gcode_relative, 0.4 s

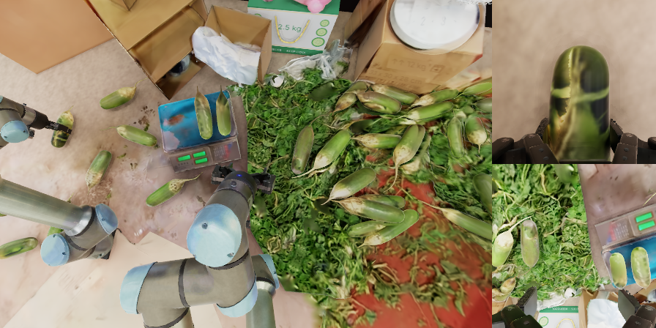R 368 -366 429, 48 -1 -88, 2 100 0, 87. L 482 616 30, -1 0 -100, 6 100 0, 65. Camera 278 -426 1029, 17 11 -98, 16 -98 -8

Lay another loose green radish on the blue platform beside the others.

T2 G91 G1 X0.3 Y0.8 Z0.0 A-0.1 B-0.4 C0.0 S41.7
